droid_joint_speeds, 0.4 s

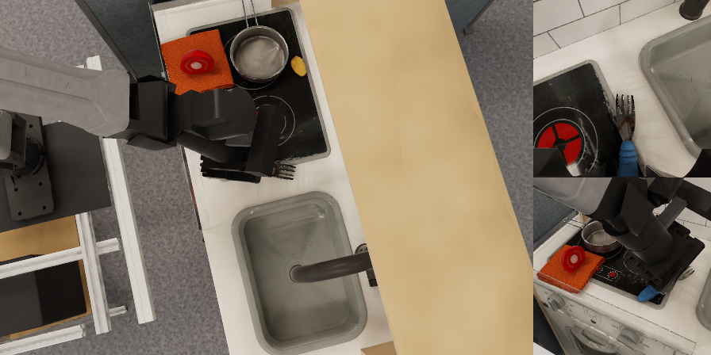R joints -12 95 47 -8 8 11, 346 -88 21, 52 -26 -81, -43 -90 1, 44. Camera 350 -251 793, 4 16 -99, 97 -23 0

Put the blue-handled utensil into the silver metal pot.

[0.00, 0.00, 0.00, 0.00, 0.00, 0.00, 0.40]
